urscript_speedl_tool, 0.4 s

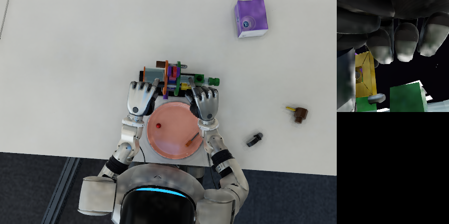R 66 785 175, -47 30 83, -8 92 -39, 51, tips -17 -64 127, -16 -130 125, -1 -82 78, 13 -84 74, 29 -88 66. L -33 770 176, 67 50 55, 1 -75 67, 17, tips 22 77 131, 19 106 131, 20 80 83, 32 82 74, 44 86 63. Camera 899, 0 99 12, 100 0 0

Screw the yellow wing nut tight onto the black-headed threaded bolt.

speedl(in_tool([0.003, -0.001, -0.005, -1.04, 0.34, 0.42]), a=5) # right
rq_move(91) # right
set_thumb([0.000, 0.000, 0.000]) # right
set_index([0.000, 0.000, 0.000]) # right
set_middle([0.000, 0.000, 0.000]) # right
set_ring([0.000, 0.000, 0.000]) # right
set_little([0.000, 0.000, 0.000]) # right
speedl(in_tool([0.000, 0.000, 0.000, 0.00, 0.00, 0.00]), a=5) # left
rq_move(255) # left
set_thumb([0.000, 0.000, 0.000]) # left
set_index([0.000, 0.000, 0.000]) # left
set_middle([0.000, 0.000, 0.000]) # left
set_ring([0.000, 0.000, 0.000]) # left
set_little([0.000, 0.000, 0.000]) # left
